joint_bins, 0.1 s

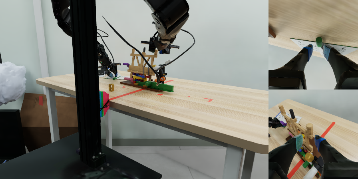R joints 23 37 -46 85 47 11 -11, 379 -50 183, 67 64 -38, 64 -76 -13, 24. L joints -41 -34 76 39 83 -7 -10, 399 262 24, 60 -1 -80, -25 95 -20, 23. Camera -400 -547 230, 75 61 -25, 63 -77 0

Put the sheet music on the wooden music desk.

128 128 128 128 128 128 128 61 127 132 128 119 128 132 128 63
